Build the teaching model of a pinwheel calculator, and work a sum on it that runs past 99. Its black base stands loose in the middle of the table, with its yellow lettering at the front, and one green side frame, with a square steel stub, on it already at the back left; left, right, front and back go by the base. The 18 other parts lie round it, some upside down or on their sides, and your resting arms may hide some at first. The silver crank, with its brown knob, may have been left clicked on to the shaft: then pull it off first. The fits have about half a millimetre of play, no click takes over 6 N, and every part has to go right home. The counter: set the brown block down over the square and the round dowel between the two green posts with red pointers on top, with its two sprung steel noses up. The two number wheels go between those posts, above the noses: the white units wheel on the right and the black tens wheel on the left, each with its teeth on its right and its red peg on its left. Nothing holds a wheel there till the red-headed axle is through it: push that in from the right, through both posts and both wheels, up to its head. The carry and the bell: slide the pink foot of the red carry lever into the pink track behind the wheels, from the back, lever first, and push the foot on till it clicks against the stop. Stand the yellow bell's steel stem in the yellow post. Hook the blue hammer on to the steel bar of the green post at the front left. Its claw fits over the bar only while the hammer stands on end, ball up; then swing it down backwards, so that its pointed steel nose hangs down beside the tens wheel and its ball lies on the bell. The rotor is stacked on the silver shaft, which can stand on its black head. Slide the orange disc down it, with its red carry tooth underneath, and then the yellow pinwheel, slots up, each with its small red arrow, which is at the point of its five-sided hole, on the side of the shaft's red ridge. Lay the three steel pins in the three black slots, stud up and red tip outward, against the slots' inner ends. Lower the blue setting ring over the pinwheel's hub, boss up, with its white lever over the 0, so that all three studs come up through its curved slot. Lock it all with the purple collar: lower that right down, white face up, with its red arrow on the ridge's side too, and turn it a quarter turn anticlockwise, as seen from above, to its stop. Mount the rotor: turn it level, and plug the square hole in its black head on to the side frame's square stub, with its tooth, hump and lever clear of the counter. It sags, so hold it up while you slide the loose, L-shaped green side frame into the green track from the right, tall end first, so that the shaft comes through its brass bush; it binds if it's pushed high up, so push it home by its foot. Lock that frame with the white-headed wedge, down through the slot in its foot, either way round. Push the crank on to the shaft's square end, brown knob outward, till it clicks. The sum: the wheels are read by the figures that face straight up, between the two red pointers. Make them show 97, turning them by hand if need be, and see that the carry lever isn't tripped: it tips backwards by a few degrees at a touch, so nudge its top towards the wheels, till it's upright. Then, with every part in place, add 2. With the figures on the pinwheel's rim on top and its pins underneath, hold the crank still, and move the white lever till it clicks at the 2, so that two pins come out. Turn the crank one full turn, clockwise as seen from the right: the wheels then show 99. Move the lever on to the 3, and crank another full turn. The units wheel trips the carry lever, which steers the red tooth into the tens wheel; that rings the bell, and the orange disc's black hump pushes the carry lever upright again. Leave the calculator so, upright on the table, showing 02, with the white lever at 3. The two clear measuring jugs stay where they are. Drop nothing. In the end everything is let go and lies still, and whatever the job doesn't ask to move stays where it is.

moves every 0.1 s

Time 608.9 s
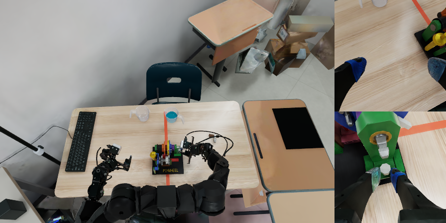C560 R512803352428567520523496597015e556731304 L437763337530566569592499460091e418724247

hold
R500502499
R500503499
R501504498
R501503498
R501503498
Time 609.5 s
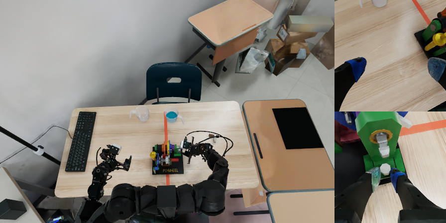C560 R512804352428567520523496597015e555731304 L437763337530566569592499460091e418724247

R501503498
R501503498
R501503498
R501503498
R501503498
R501503498
R501503498
R501504497
R501505497
R501505497
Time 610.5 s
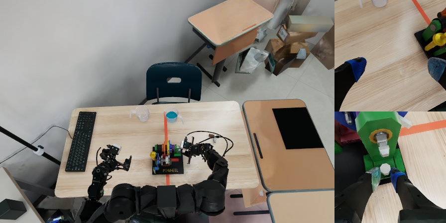C560 R512804352428566520523496597015e555731304 L437763337530566569592499460091e418724247

R501505497
R501505497
R502505497
R501505497
R501505497
R502505497
R502505497
R501503498
R500501500500500499490
R500500500500500500514
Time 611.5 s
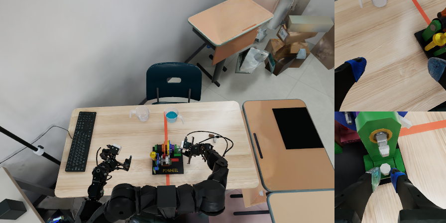C560 R512804352428566520523496597016e555731304 L437763337530566569592499460091e418724247

R500500501500500500513
R499498501500500501510
R501497502
R501498502
